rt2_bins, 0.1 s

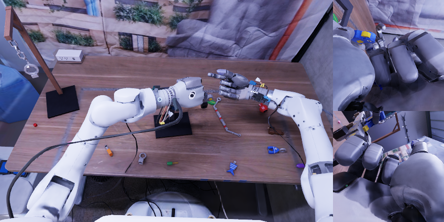R 612 -133 311, -16 85 50, -41 -52 75, 39, tips -52 -140 241, -48 -186 240, -19 -135 143, 4 -133 146, 21 -137 140. L 541 -55 282, 87 -3 -49, 19 -90 39, 23, tips -79 150 215, -80 185 217, -35 141 113, -14 141 110, 7 145 107. Camera 30 10 881, 58 4 -81, 6 -100 0

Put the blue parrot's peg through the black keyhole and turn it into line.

0 128 128 128 128 128 128 147 128 128 128 128 128 128 128 128 128 128 128 128 128 128 128 128 128 128 128 128 129 255 128 128 128 128 128 128 128 128 128 128 128 128 128 128 128
